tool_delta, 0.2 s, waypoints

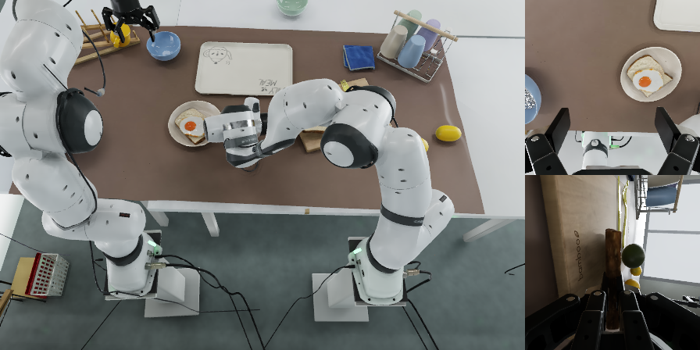R 137 1053 718, 89 31 34, 30 -95 10, 10. L -366 809 831, 2 99 -13, 100 -2 2, 88. Camera 1125, 1 90 43, 100 -1 0

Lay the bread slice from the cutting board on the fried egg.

R495541494491500498499
